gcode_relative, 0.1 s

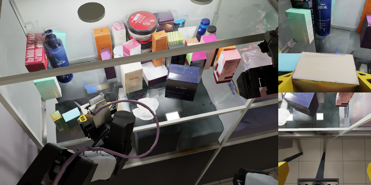R 194 -274 312, 48 -1 -88, -2 -100 0, 94. L 331 146 102, 90 33 -29, 35 -94 1, 62. Camera -101 97 820, 55 -12 -83, -22 -98 0

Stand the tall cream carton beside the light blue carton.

T2 G91 G1 X0.0 Y0.0 Z0.0 A0.0 B0.0 C0.0 S55.9
